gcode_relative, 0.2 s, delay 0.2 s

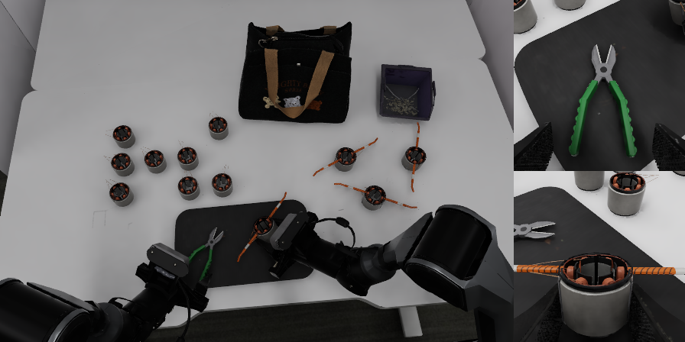R 275 24 34, 53 67 -52, 78 -63 -1, 46. L 210 184 41, 58 -38 -72, -54 -84 0, 72. Camera -3 56 897, 44 -2 -90, -7 -100 -1

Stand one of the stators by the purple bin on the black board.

T1 G91 G1 X0.5 Y0.1 Z-2.6 A-0.1 B0.2 C-0.1 S0.3
T2 G91 G1 X0.0 Y0.0 Z0.0 A0.0 B0.0 C0.0 S72.1
